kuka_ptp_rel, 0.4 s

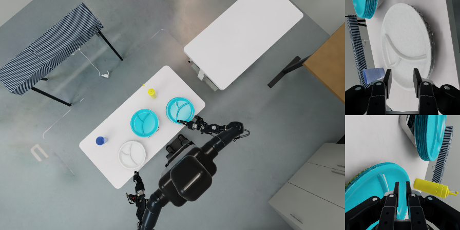R joints -17 -46 44 113 -52 -17 1, 268 -213 120, 73 40 -55, 49 26 83, 14. L joints 50 54 -65 -102 45 3 -28, 188 366 133, 78 -24 -57, -55 17 -82, 35. Camera 261 -131 1461, 7 -6 -100, -68 -74 0

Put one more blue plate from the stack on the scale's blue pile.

R: PTP_REL {A1 -14.89, A2 -7.10, A3 4.59, A4 -9.10, A5 7.03, A6 5.19, A7 21.77}
R: GRIP(13.4)
L: GRIP(35.8)
